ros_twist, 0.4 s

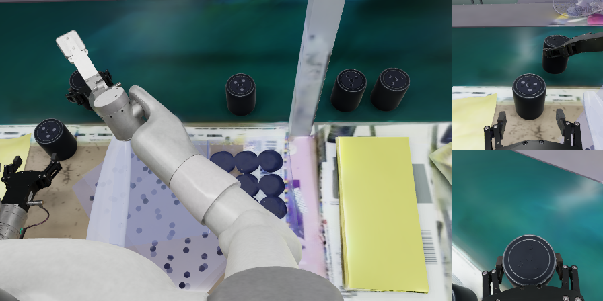R 560 170 103, 66 55 -51, 64 -77 0, 69. L 357 239 113, 93 6 -36, 7 -100 0, 70. Camera -4 -201 853, 46 6 -89, 2 -100 -5

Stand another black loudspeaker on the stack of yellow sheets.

right_twist: {linear: {x: 0.000, y: 0.000, z: -0.001}, angular: {x: 0.00, y: 0.00, z: 0.00}}
right_gripper: {position: 0.051}
left_twist: {linear: {x: 0.000, y: 0.000, z: 0.000}, angular: {x: 0.00, y: 0.00, z: 0.00}}
left_gripper: {position: 0.071}
